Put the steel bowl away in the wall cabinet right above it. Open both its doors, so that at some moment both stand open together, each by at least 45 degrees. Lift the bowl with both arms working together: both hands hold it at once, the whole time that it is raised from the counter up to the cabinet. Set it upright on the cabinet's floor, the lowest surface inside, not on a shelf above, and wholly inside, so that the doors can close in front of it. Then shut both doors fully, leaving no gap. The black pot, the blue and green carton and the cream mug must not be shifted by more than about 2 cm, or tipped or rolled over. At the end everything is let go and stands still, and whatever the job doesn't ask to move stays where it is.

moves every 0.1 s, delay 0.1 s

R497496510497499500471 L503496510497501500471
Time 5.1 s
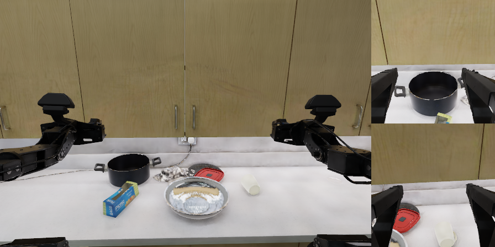C514 R579539406502492600600499498066 L428538402494492600600505506065

R495491520494498499471 L506491520494502500471
R486485538489495498482 L513484537490505500484
R478481551486493497500 L520479549488507501500
R467483560484489497500 L529481559485509501500
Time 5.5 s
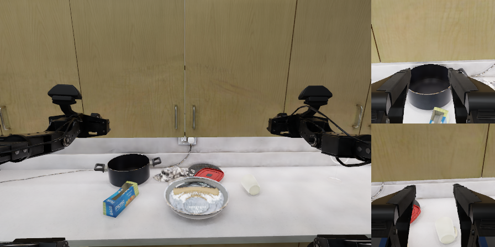C514 R577537415500502600600498500037 L430536411498502600600506502037

R460485564484488498500 L536482563485510501500
R451489563484485497500 L543487561485512501500
R447492560485484497500 L547490558486514501500
R440496554486482498500 L553495554487516501500
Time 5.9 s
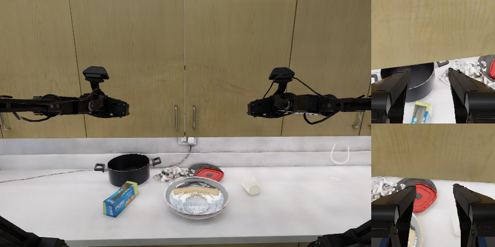C514 R564535437487524596599495514037 L443534433511524597599508487037

R437498551488481499500 L557497551487516498500
R432502544489480499500 L562500545488516498500
R430504539490479499500 L564502540489518500500
R432505531491480499500 L561503532492517501500
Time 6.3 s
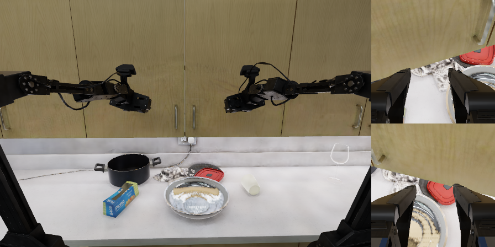C514 R543539455469542585593497536037 L463538451529542586594504466037

R435505524493481499500 L557503526493516500500
R448501515496484500500 L545498518496513499500
R459497509498487500500 L534495511498510499500
R475490503501492501500 L518488505501505498500
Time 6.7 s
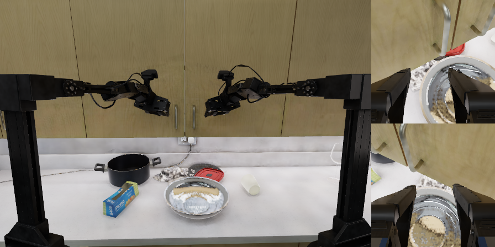C514 R524546464454552572584500554037 L481545461543552574586501449037

R486486499502496501500 L508484502502502498500
R492484497503498501500 L502481500503500498500
R493483496503498501500 L500481500504500499500
R492484496503498501500 L500482499504500499500
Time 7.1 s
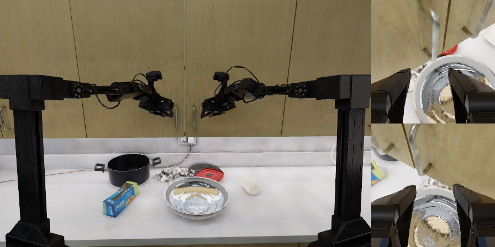C514 R521547465452553570582501557037 L484546462545553572585500447037

R493483497503498501500 L500482499503500498500
R495486497503499501500 L500484499503500498500
R497489497 L499486499
R498491497 L499489498
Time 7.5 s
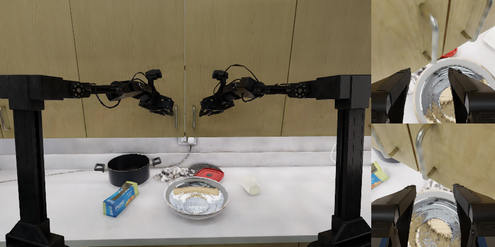C514 R520545465451552570582500558037 L484544462546551572584500447037

R500494498 L499493499
R501496499 L499497500
R501498500
hold
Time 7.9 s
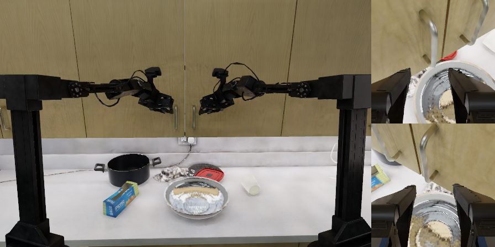C514 R519543465450551570582500558037 L484542462546550573584500446037

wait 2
R497503504 L503502504
R493505508 L505505507
R486511514 L510513514
R480522520 L516522519
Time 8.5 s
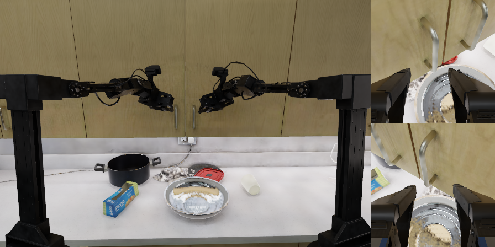C514 R518542466450549571582500557037 L485540463546548574585501447037

R476525521 L518526521
R476525521 L519527520
R480522517 L515523516
R484518512 L512519512
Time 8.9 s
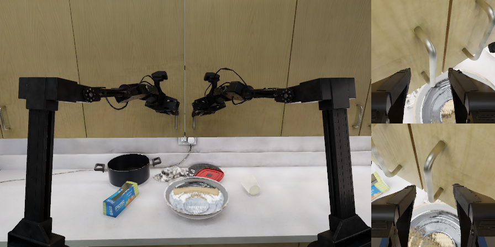C514 R511547472450550571582500557037 L490545470547549574584501446037

R491513508499500499463 L508515507498500501463
R495510504499500499463 L504512504498500501463
R497508502499499499477 L502510501498500500478
R499508502499499499495 L501510501498499500494
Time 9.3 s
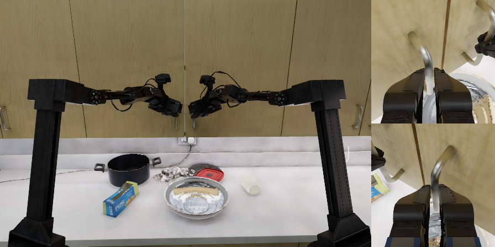C514 R508549474450550571582500558006 L492547472547549574584501446007

R500507503499500500495 L501509502498499500494
R500508503499500500495 L501510501498500501494
R499507500499497500495 L501509499499503501494
R499508497499494500495 L501510496499506501494
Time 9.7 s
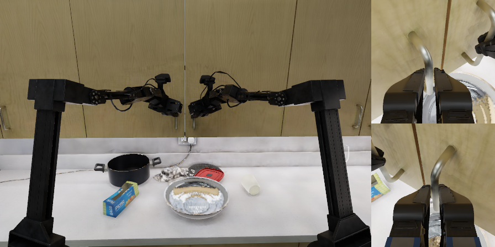C514 R508549474450550571581500558006 L492547472547549574584501446007

R501507487499491500495 L500508485499509501494
R502507476499489499495 L500509475498511501494
R505507462498487499495 L497508461498513501494
R508507453498486499495 L494509451498514501494
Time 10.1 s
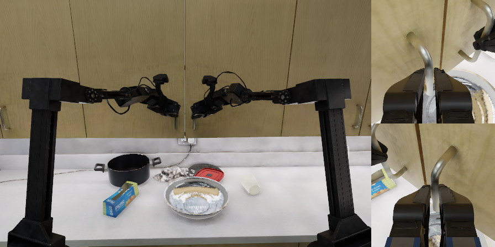C514 R509549469442549566575499566006 L492547467554548569579501438007

R513508443498486500495 L490509442497514501494
R517507438498486500495 L486510437497513501494
R522507437497488500495 L482510435497513501493
R524507438497489500495 L479510436497512500493
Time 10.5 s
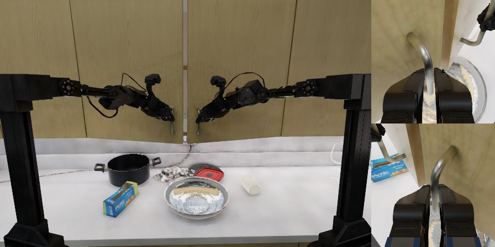C514 R513549450432549555562498578006 L488547448564549560567503426007

R529508439497490500495 L475510437497511500493
R532508441497490501495 L472510439497510500493
R535508443497491501495 L468510441497508500493
R539508446497493501495 L465511443497508500493
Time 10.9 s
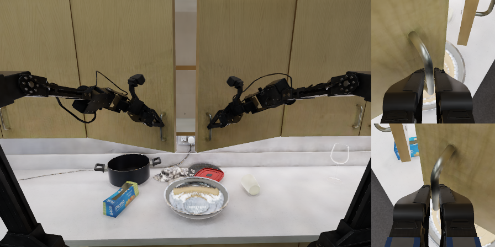C514 R523549429426550545551498586006 L480547426571549551557503418008

R542507449497494501495 L462510446497506500493
R544507451498495501495 L460510449496505499493
R548508455497497501495 L456510452496504499493
R550508457497498501495 L454510454496503499493
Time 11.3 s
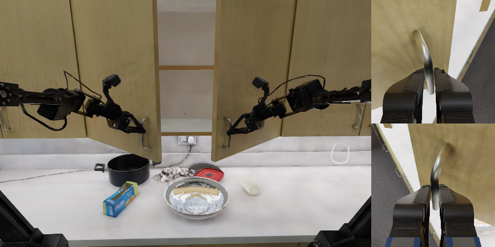C514 R537549411422550538543498590006 L467547408574550546551504414008

R553508461497500501495 L452510458496501499493
R555507464497501501495 L449510460496499498493
R557507468497502502495 L446510464496497498493
R560507470497504502495 L444510466495495497493
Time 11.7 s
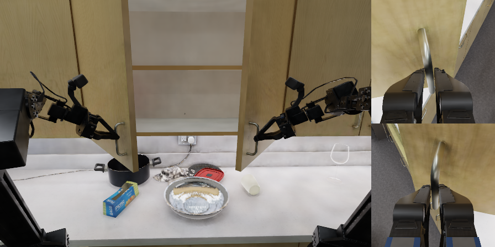C514 R555549397422551536541497591005 L450548393573551546550506413008

R562507474497506503495 L442510471495493497493
R564507477496508503495 L440510474495492496493
R564506481496508503495 L438509478496491496493
R565505485497509504495 L436509481496489496493
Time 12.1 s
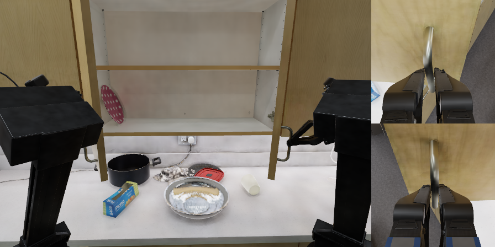C514 R575550387424552540545497589005 L431548382570551550555506417008

R562505490498511504495 L439509486496487496493
R557505493498511504495 L444508490497487496493
R545505498499511504495 L455508495499488496493
R535505501500510504495 L465507498500490496493
